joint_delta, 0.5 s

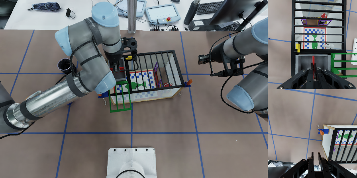R joints 55 -75 121 -92 113 224, 526 -359 271, 31 4 -95, -13 99 0, 21. L joints -42 -144 -92 -72 -118 24, 520 68 223, 0 1 -100, -99 -13 0, 7. Camera 186 -8 796, 35 -2 -94, -1 -100 1

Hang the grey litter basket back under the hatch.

R500500500500500500501 L508509514473505493494
